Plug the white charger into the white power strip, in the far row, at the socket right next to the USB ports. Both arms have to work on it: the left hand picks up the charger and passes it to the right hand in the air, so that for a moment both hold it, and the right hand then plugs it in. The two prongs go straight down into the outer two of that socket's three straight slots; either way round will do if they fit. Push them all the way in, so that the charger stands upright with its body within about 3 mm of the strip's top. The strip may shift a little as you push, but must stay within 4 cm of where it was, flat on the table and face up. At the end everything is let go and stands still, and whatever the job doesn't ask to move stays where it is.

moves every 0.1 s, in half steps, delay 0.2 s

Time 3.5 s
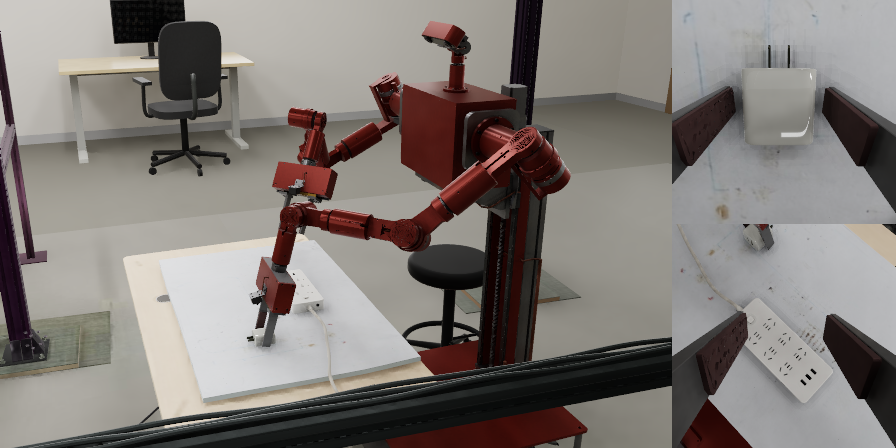C520 R470675699475585453411500545056e489659781 L455720635476597491466500594065e539648624

L500500500500500500460
L500500500500500500460
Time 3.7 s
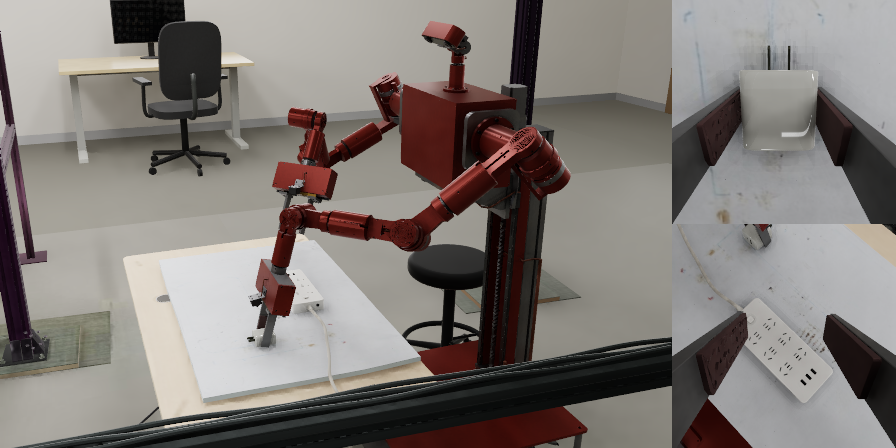C520 R470675699476585453411500545056e489659781 L456721634476597491466500594047e539648624

L499500502500500500460
L500500500500500500460
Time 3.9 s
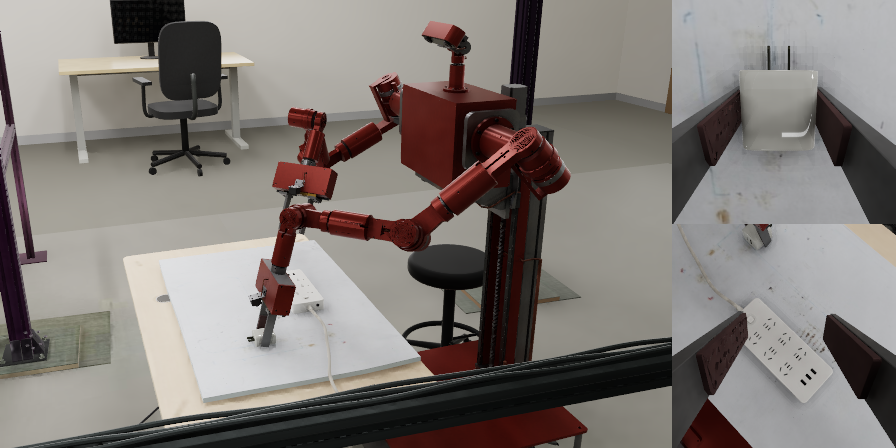C520 R470675699475585453411500545056e489659781 L456721634476597491466500594047e539648624

hold
hold
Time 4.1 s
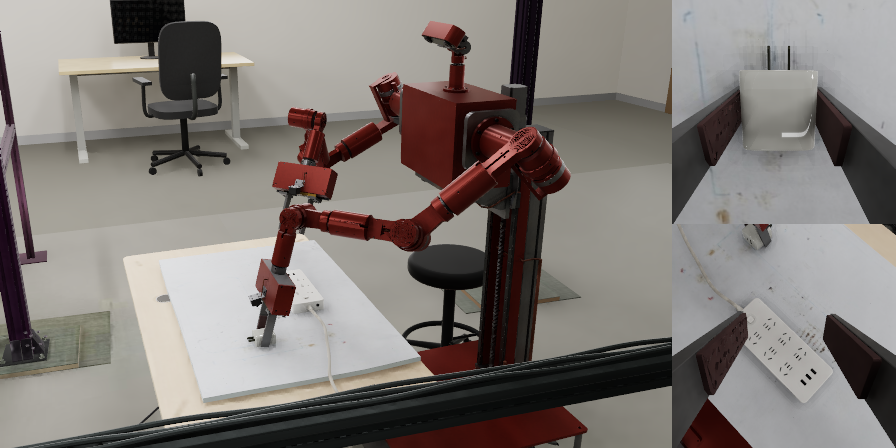C520 R470675699476585453411500545056e489659781 L456721634476597491466500594047e539648624

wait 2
L505480504
L510458508503498499490
L513452517524478498490
L513452524546458498490
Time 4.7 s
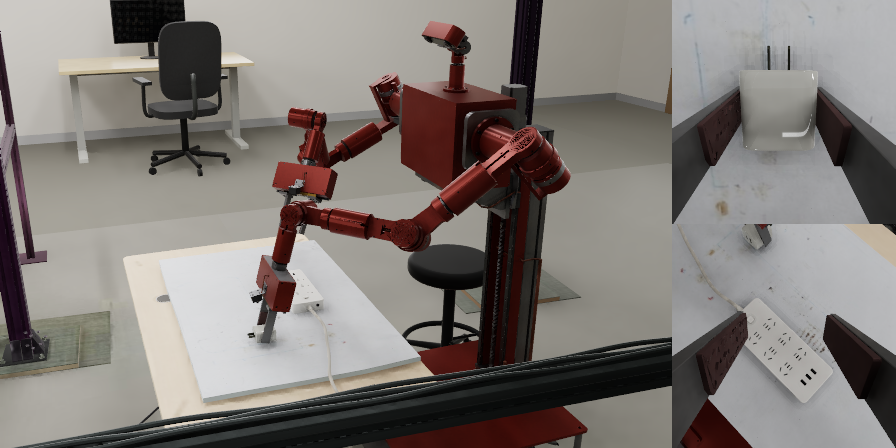C520 R470675699476585453411500545056e489659781 L457716636476597492467499594047e539648623

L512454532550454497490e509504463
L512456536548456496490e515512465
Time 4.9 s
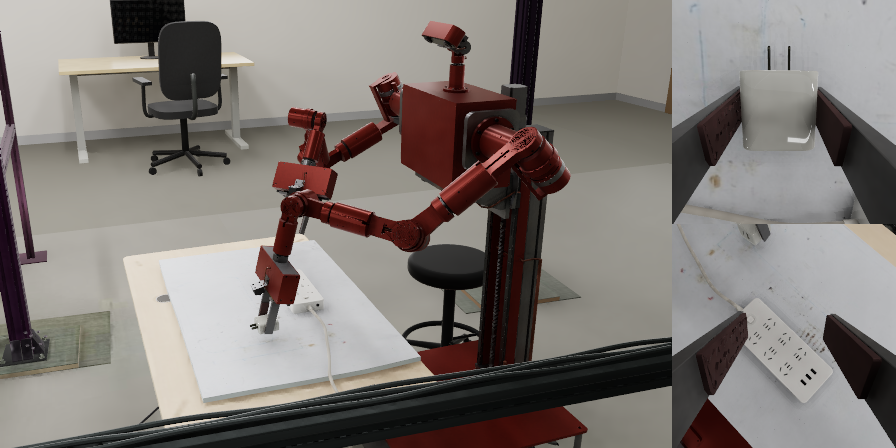C520 R470675699476585453411500545056e489659781 L458711639477597505452484586047e540648621

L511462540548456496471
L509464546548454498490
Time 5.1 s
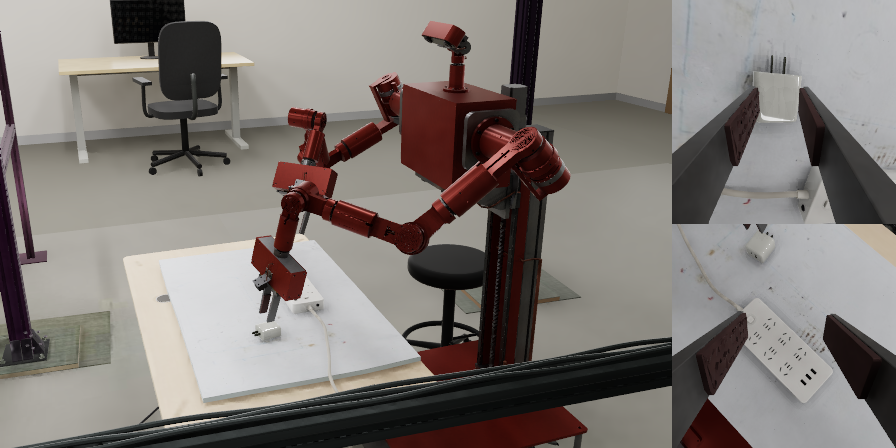C520 R470675699476585453411500545056e489659781 L459704645475594523434466567005e542650618

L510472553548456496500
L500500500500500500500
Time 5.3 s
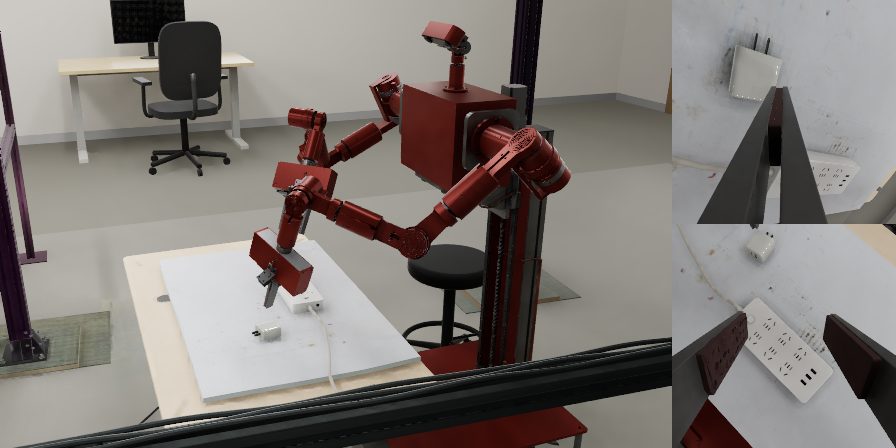C520 R470675699476585453411500545056e489659781 L460701648472590532426458552000e544653618

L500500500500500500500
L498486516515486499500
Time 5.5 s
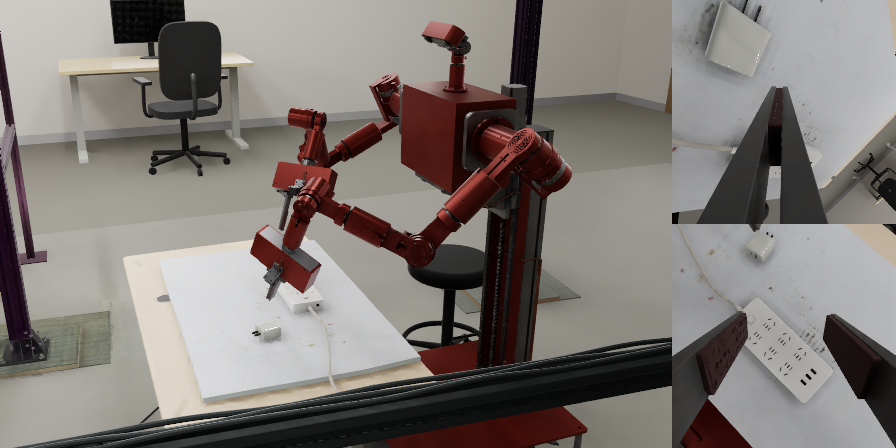C520 R470675699476585453411500545056e489659781 L460700650471589536423456547000e546656618

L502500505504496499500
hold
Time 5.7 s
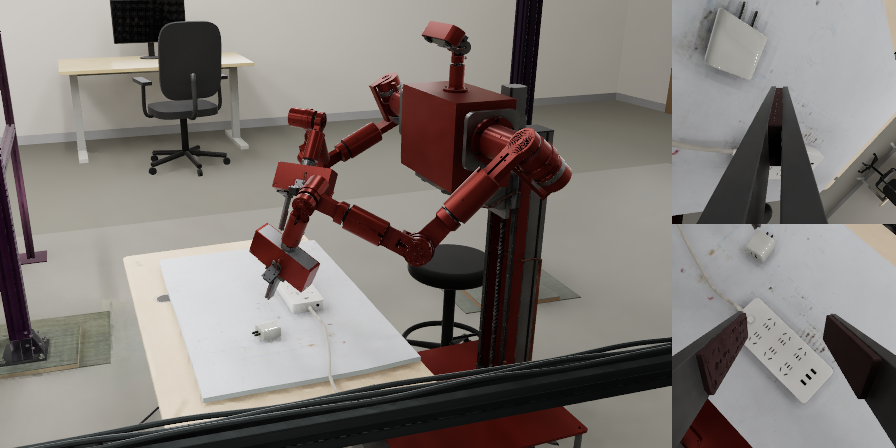C520 R470675699476585453411500545056e489659781 L460700651469587538421454541000e546656618

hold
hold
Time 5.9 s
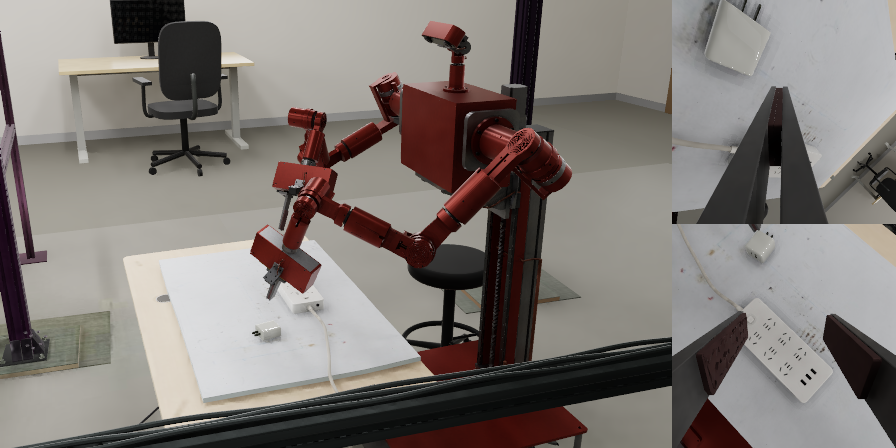C520 R470675699476585453411500545056e489659781 L460700651469587538421454541000e546656618

hold
L501504496492508499540
L504508489481514499540
L505512481463526501540
L506518477449538500540e475460493
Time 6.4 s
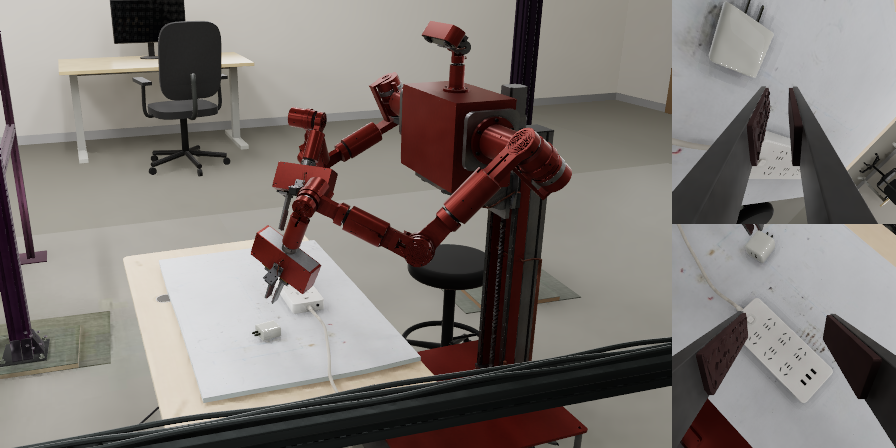C520 R470675699476585453411500545056e489659781 L461701650472590534423458548033e545655618

L505516481447538500526e472458500
L501516479447538500508
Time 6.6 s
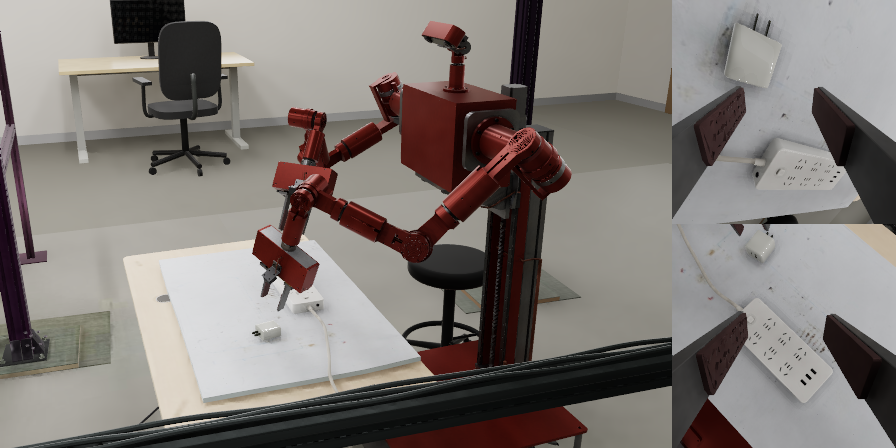C520 R470675699476585453411500545056e489659781 L462703648476595520432469566068e542651618

L500514483455532501500
L498510493466526500500
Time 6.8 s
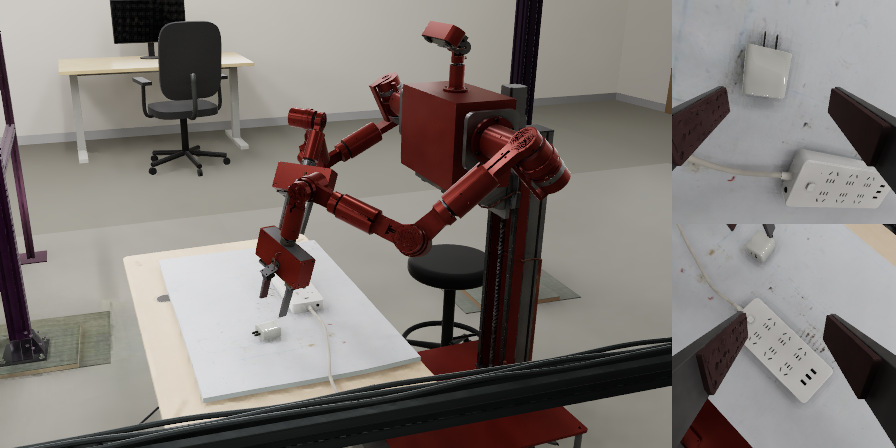C520 R470675699476585453411500545056e489659781 L462705645478597503443484580075e540648619

L498510495479516499500
L497508497489506500500
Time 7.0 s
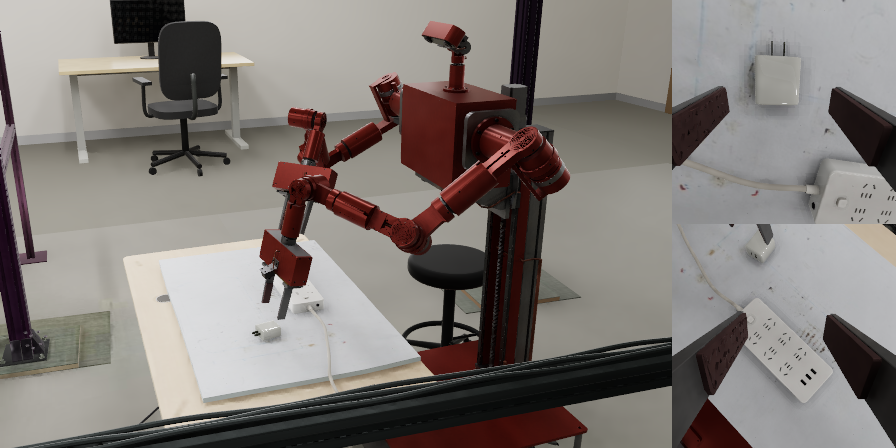C520 R470675699476585453411500545056e489659781 L462706644477597492451496587075e539646622

L498504499
hold
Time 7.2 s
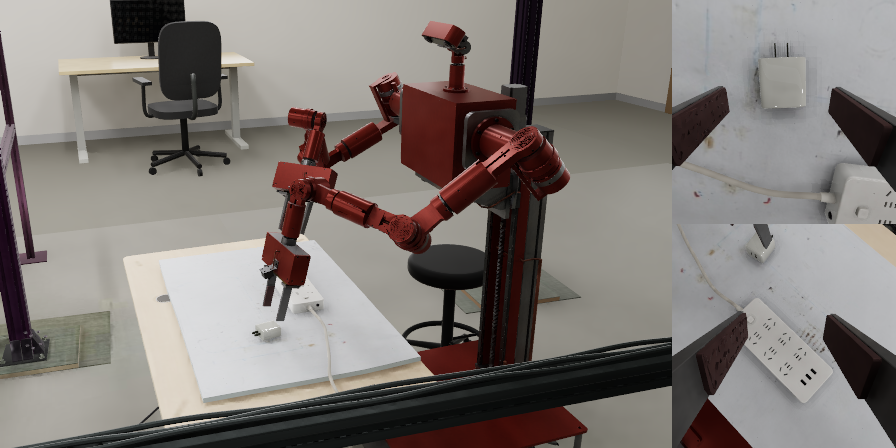C520 R470675699476585453411500545056e489659781 L462707644477597488453500589075e538645623

hold
hold
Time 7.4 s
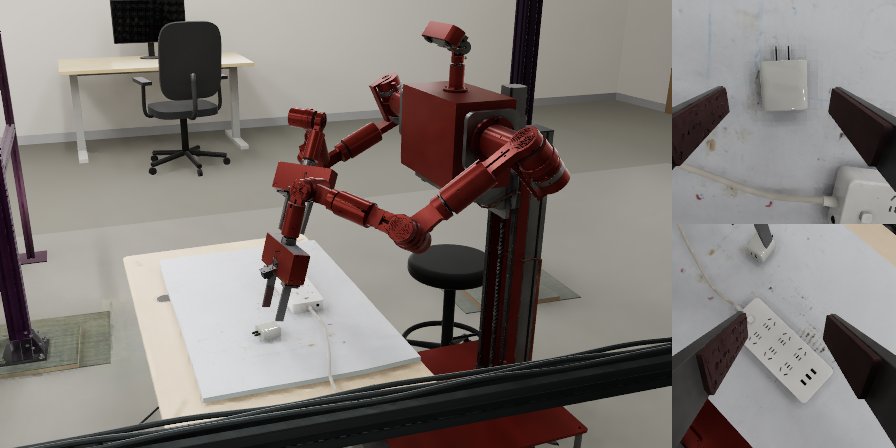C520 R470675699476585453411500545056e489659781 L462707644477597488454500589075e538645623

L496510501500498500500
L491520501500496500500
L488536498502494501496
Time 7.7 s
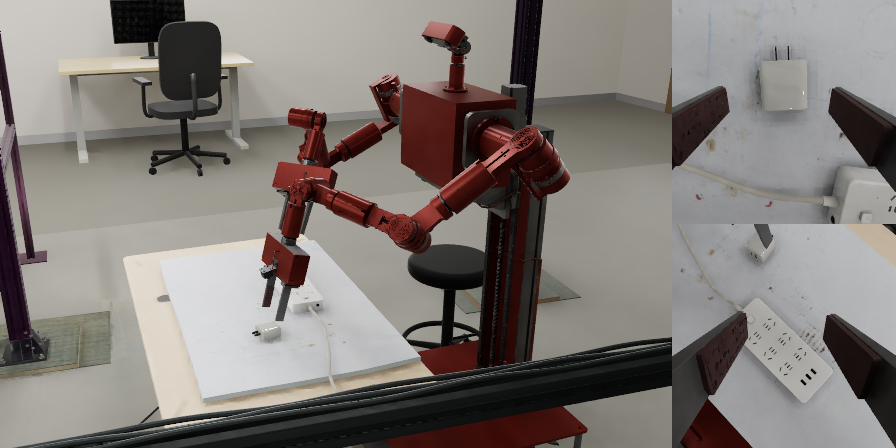C520 R470675699476585453411500545056e489659781 L461709644477597488453500588075e538645624

L484550496502492501500
L489546496501496498494
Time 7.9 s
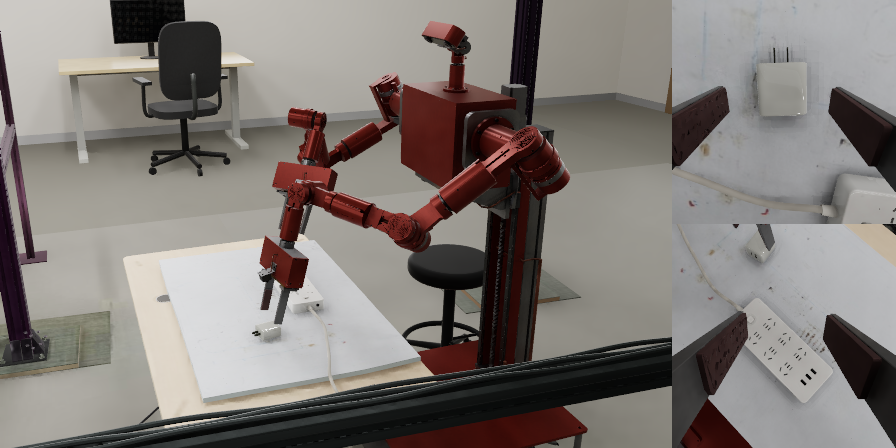C520 R470675699476585453411500545056e489659781 L460711644477596487451500587074e538645625

L492536497500500500495
L494524498500500500494
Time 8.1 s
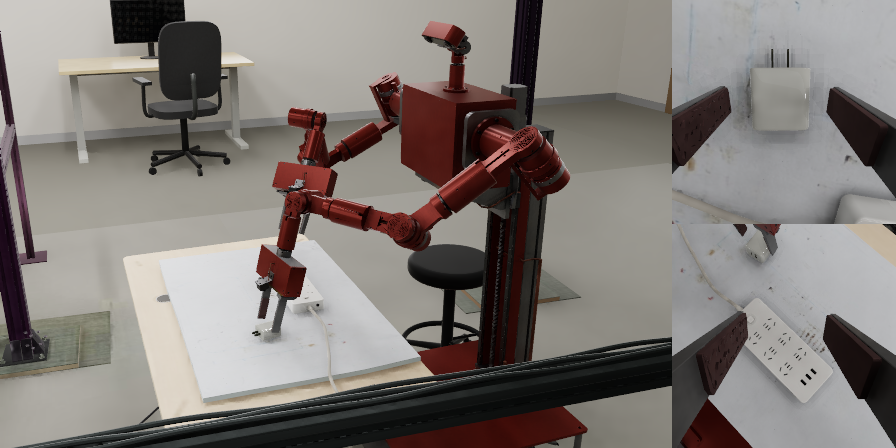C520 R470675699476585453411500545056e489659781 L459717643478597487450500586070e538645627

L498514499500500500495
L497506501500500500460
